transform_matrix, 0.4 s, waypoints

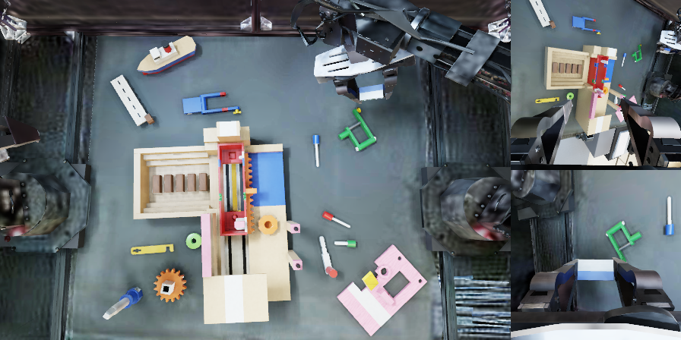R 208 -210 177, -25 -51 -82, 3 85 -53, 40. L 59 255 393, 12 -49 -86, 19 -84 50, 61. Camera 0 1 699, 12 0 -99, 1 -100 0
right matrix: -0.968 0.027 -0.249 0.208 0.154 0.846 -0.511 -0.210 0.197 -0.533 -0.823 0.177; gripper: 0.040
left matrix: 0.975 0.188 0.118 0.059 0.222 -0.843 -0.490 0.255 0.008 0.504 -0.864 0.393; gripper: 0.061

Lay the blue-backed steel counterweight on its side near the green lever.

right matrix: -0.966 0.129 -0.222 0.216 0.234 0.799 -0.554 -0.210 0.106 -0.588 -0.802 0.163; gripper: 0.000
left matrix: 0.975 0.190 0.118 0.059 0.224 -0.843 -0.490 0.255 0.007 0.504 -0.864 0.393
